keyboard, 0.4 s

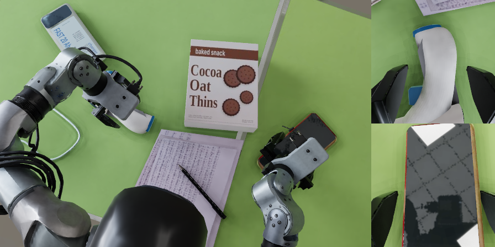R 226 949 97, 44 74 50, 63 14 -77, 81. L -122 926 175, 42 84 -33, -61 -1 -79, 61. Camera 966, 0 99 16, 100 0 0

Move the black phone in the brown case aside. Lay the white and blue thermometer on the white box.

R> f5 w1 k5 l4 x1 L> d3 f12 s2 x5
